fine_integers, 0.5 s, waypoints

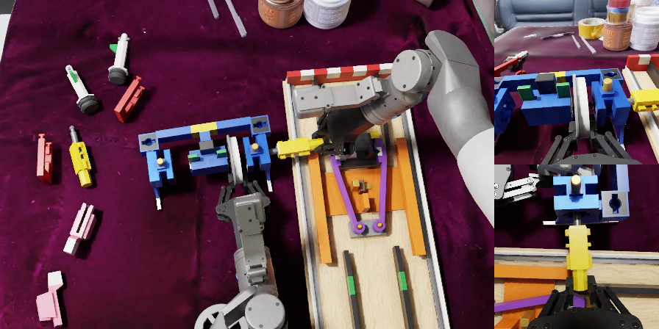R 520 -90 68, -11 49 -87, 97 22 0, 18. L 450 46 57, 94 21 -26, 22 -98 0, 15. Camera 126 13 1113, 32 2 -95, 6 -100 0
52036,-8994,6775,-16822,-21120,-4550,1771,45031,4622,5664,-23734,-2635,-18245,1497

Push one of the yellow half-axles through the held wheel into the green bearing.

51778,-7995,6739,-16880,-21018,-4508,0,45664,4821,5065,-23727,-2659,-18251,0
